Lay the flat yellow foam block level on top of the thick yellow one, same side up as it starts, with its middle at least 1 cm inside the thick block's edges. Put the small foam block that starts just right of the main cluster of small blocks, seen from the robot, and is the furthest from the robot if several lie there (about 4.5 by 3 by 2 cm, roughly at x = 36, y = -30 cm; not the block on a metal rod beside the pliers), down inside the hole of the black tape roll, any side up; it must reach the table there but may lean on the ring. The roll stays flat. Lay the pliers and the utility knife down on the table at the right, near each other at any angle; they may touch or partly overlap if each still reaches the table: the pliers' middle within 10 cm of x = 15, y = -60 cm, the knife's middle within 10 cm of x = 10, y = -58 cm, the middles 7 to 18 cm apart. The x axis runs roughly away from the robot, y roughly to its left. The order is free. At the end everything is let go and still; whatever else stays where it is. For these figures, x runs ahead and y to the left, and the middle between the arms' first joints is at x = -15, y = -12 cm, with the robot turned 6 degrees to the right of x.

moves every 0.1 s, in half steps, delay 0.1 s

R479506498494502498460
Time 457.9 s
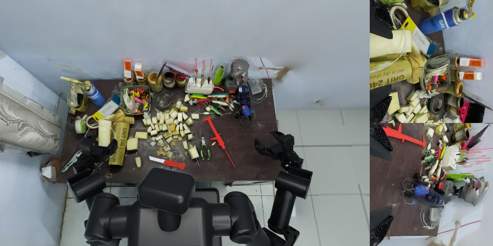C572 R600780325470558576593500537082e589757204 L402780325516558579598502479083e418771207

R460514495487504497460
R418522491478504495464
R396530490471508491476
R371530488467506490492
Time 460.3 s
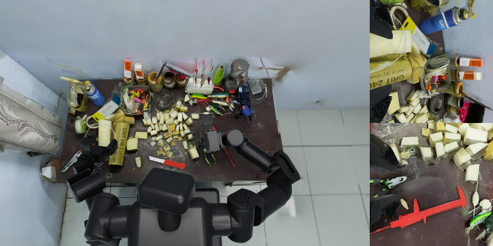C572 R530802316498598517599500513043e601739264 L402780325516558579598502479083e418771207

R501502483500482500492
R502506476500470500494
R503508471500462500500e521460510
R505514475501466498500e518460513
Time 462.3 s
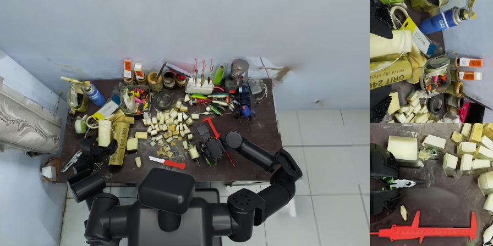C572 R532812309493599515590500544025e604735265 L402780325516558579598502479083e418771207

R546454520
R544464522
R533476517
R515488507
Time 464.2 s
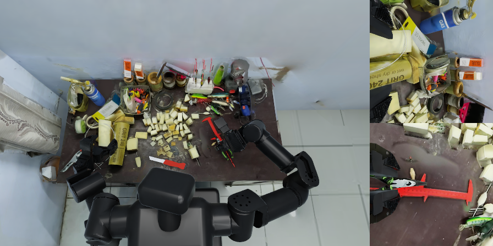C572 R558805317490598515585500553025e612723259 L402780325516558579598502479083e418771207

R621496534500488500490
R618496532500486500490
R619498530500484500490e523448470
R624498530498482499490e519454471
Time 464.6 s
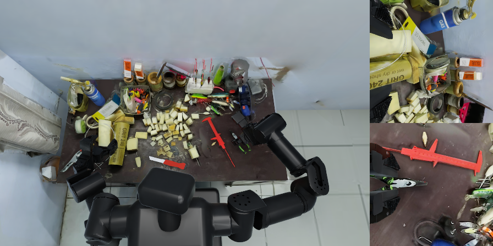C572 R580805325488598515579500561025e616717254 L402780325516558579598502479083e418771207

R598522518497488497490
R560546506498494499490
R524552497
R511544493
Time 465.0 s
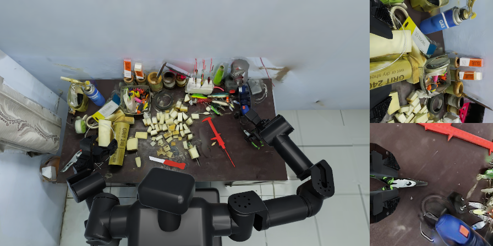C572 R594811329488598514575500566025e617714252 L402780325516558579598502479083e418771207

R501528496
R503516497
R506506500498500499516
R504504498498500499516
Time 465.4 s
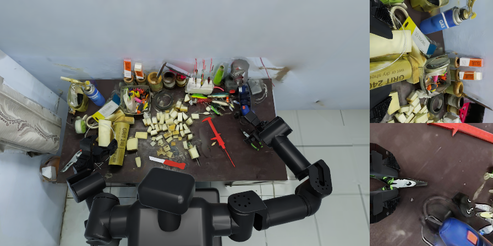C572 R594814329488598513575500566025e617715252 L402780325516558579598502479083e418771207

R504502498498502499514
R504502498500502500507
hold
R505502497
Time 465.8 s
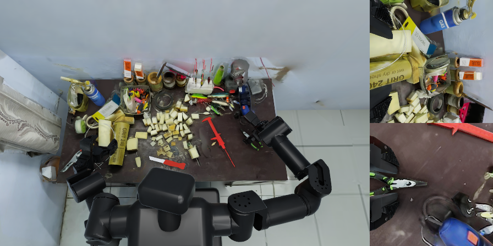C572 R594815329488598513575500566039e617715252 L402780325516558579598502479083e418771207

R504502498
hold
hold
hold
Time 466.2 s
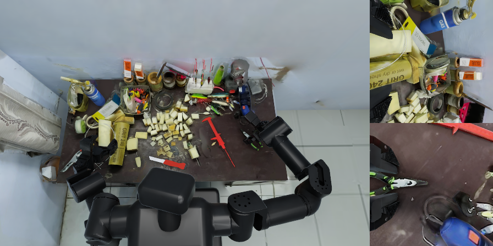C572 R595814328488598513575500566039e617714252 L402780325516558579598502479083e418771207

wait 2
R500478500
R498458499
R491424508503484503500
R484404510503472505500
R443432527505466507500
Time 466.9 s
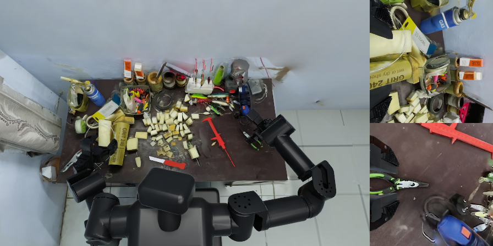C572 R594801329485598512569501572039e617712252 L402780325516558579598502479083e418771207

R401470542505462510500
R373494547504462511500
R382498549504466508500
R380498548504464508500
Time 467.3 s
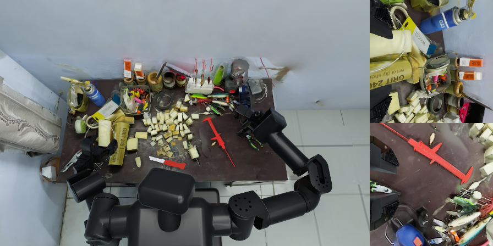C572 R570798339476596510545502589039e613717261 L402780325516558579598502479083e418771207

R385498549504466508500e454546563
R385500549504466508500e448544564
R382500549502466510500
R388504552502466507500
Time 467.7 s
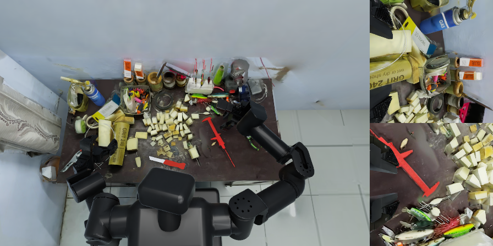C572 R549798348469595506524502597039e604723273 L402780325516558579598502479083e418771207

R389508550502466507500
R399516545502470507500
R411518543503474505500
R439516529502482504500
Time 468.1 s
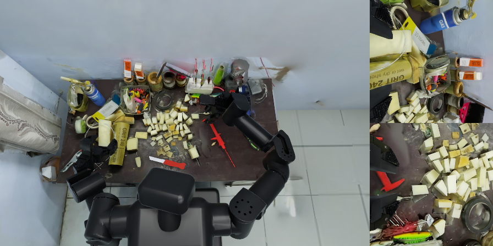C572 R527800358463593500502500600039e592727284 L402780325516558579598502479083e418771207

R458512519502486501500
R484506510500494500500
R490500502e492510501
R499500502e497508497
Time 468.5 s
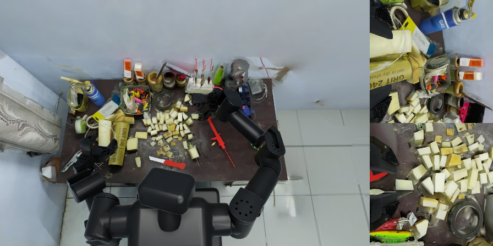C572 R523802360463593498496500600039e586728288 L402780325516558579598502479083e418771207

R494498500
hold
R496498499
hold
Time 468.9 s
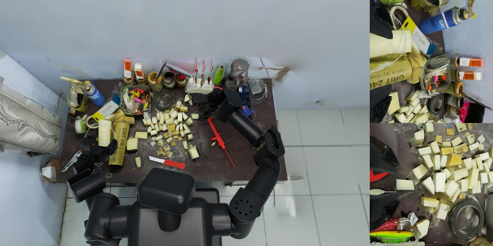C572 R522802360463593498496500600039e585729288 L402780325516558579598502479083e418771207

hold
R494516500500502500500
R492532501500504500500
R490544499500506500500
R490546499
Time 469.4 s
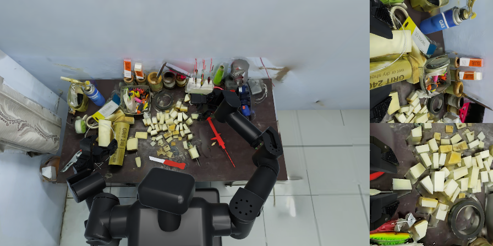C572 R520806360462592500499500600039e584731288 L402780325516558579598502479083e418771207

R491540498
R493536499
R497524497
R500514497
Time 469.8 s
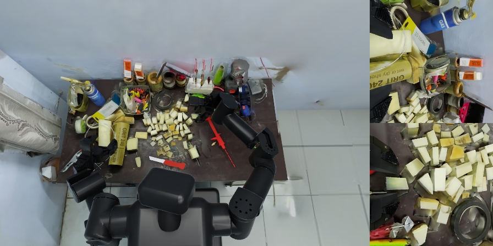C572 R518813360462592500499500600039e582734288 L402780325516558579598502479083e418771207

R503506500501500498461
R503504500501500498461
R501504498498500499470
R504504498498500499479
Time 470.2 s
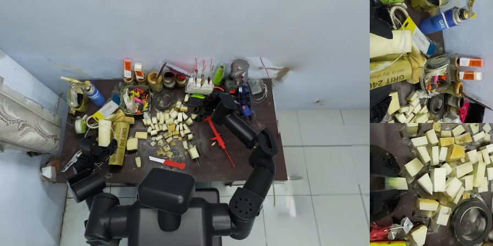C572 R518813360462593500499500600022e581734288 L402780325516558579598502479083e418771207

R503502500500500500479
R503502500500500500480
R501482498
R501464498
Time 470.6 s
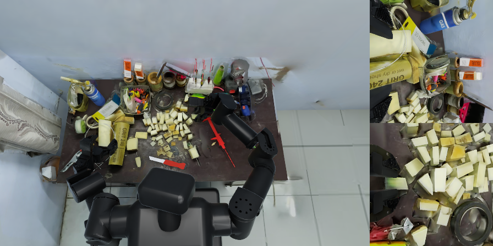C572 R518813360462593500499500600022e581733288 L402780325516558579598502479083e418771207

R493436505
R484418510
R476430516
R474452518
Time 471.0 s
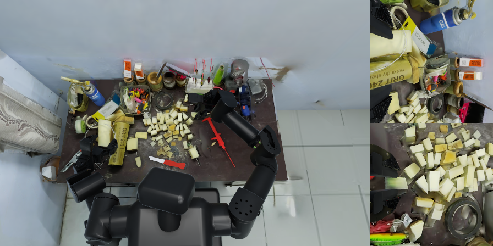C572 R517800361463593500500500600022e582730290 L402780325516558579598502479083e418771207

R481478510
R490490505e493506502
hold
R494496500
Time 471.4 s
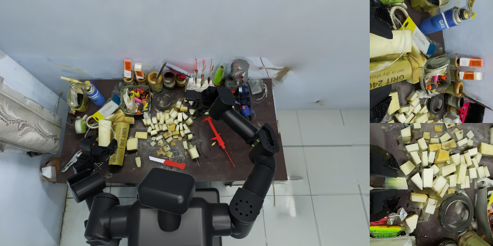C572 R515798362463593500499500600022e581729291 L402780325516558579598502479083e418771207

R496494502
R496494502
R497496500
hold
hold
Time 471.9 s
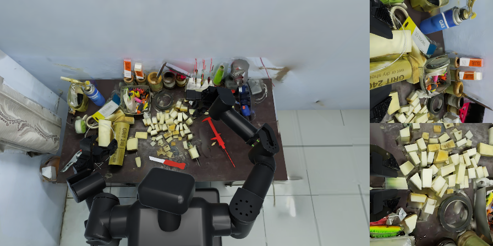C572 R514797362462593500499500600022e580730291 L402780325516558579598502479083e418771207

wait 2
R488500505502510501490
R477500509502520504490
R450500513504534508490
R438500518505546512490
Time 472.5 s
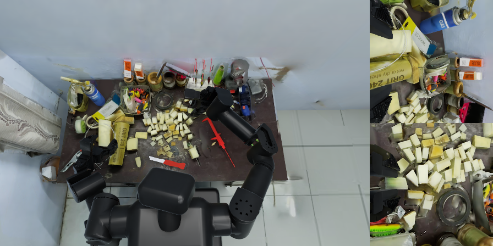C572 R510797365461592508515498599022e577733291 L402780325516558579598502479083e418771207

R423498516505550515490
R424500519505554515490
R421500519507556516490
R421500519506558518490
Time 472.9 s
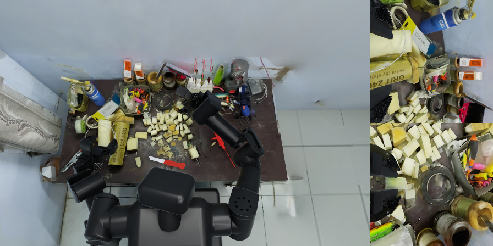C572 R495797370459586530552495585022e562743289 L402780325516558579598502479083e418771207

R430500517504554517490
R436502514503548515490
R457506511501536511490
R471506504499522507490
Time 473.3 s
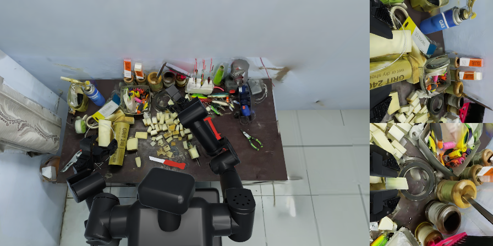C572 R480797373464581546578500562022e543753284 L402780325516558579598502479083e418771207

R501502508500512500490
R505500507
R503502503
hold
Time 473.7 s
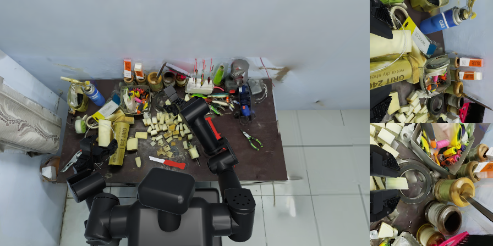C572 R480797374465581547580500560022e542752284 L402780325516558579598502479083e418771207

hold
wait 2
R491500516
R478500532
R466506552
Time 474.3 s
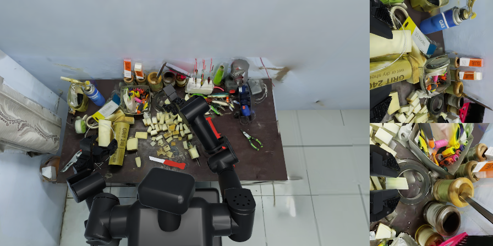C572 R477797377464581547580500560022e541748288 L402780325516558579598502479083e418771207

R457514566
R478544547
R503570524
R504570498
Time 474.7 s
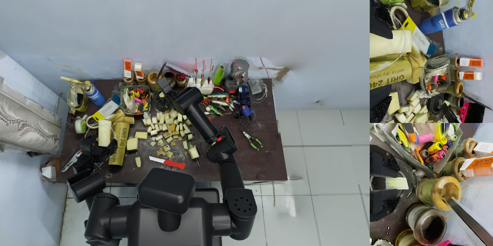C572 R471804386465580548580500559021e540739294 L402780325516558579598502479083e418771207

R503550497
R500526497
R501516496
R498506499500500500514
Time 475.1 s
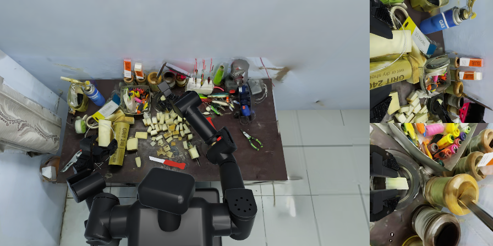C572 R471810386465581548580500559021e539740294 L402780325516558579598502479083e418771207

R500504497500500500511e507496504
R500502497500500500509e507494504
R504502501
hold
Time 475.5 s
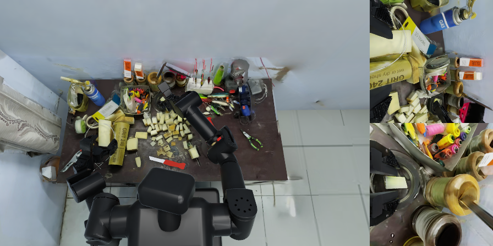C572 R471810386466581548581499559031e540739295 L402780325516558579598502479083e418771207

hold
hold
hold
hold
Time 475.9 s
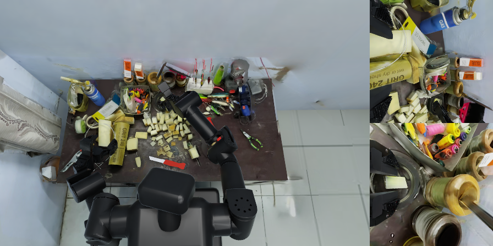C572 R471810386465581547581500559031e540739295 L402780325516558579598502479083e418771207

hold
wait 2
R502478501
R502458501500496500500
R490430487502478501500
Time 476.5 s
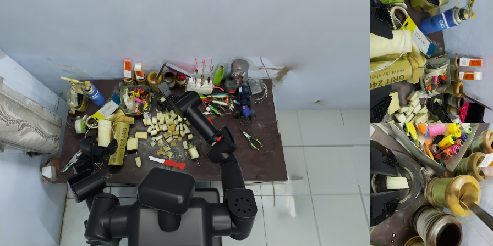C572 R471807385465581547580499560031e542738295 L402780325516558579598502479083e418771207

R482418466500462500500
R467448427501458498521
R455480396501456498521
R448504372498454499517e544504495
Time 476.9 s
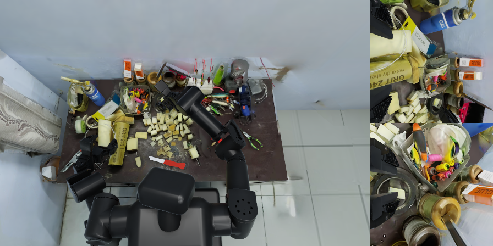C572 R466797372454581535560500580045e549735297 L402780325516558579598502479083e418771207

R449502375500456497507
R452506380501454496500
R450508379500454497500
R458518391501460498500
